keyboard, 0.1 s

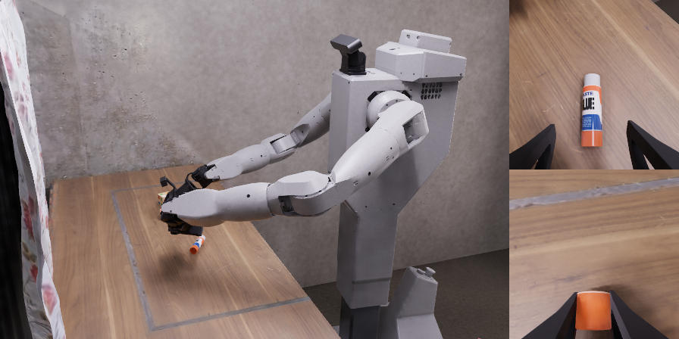R -357 840 1826, -76 64 -13, -17 0 99, 26. L -209 783 1553, 17 65 74, 98 -1 -22, 59. Base. Camera 875, 0 34 94, 100 0 0

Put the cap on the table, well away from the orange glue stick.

R> a1 f3 w1 x26
